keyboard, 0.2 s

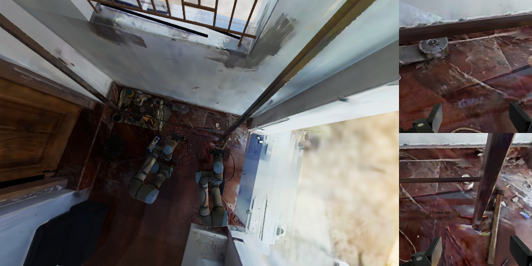R 176 1250 -20, 12 88 46, 97 -1 -24, 88. L -207 1432 158, 33 71 62, 89 -2 -45, 88. Camera 1670, 0 99 11, 100 0 0

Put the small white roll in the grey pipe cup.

L> d47 f31 w1 i3 e2 l1
